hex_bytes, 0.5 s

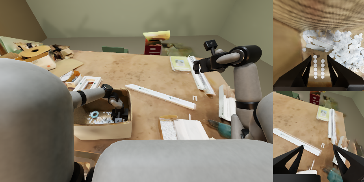R 366 315 492, 12 65 75, 98 -21 2, 89. L -100 628 320, 1 95 -32, -100 0 -5, 47. Base. Camera 659, 0 72 70, 100 0 0

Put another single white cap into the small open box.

8008008008008008000287B67FF89C7FE7FA7FC768800800800
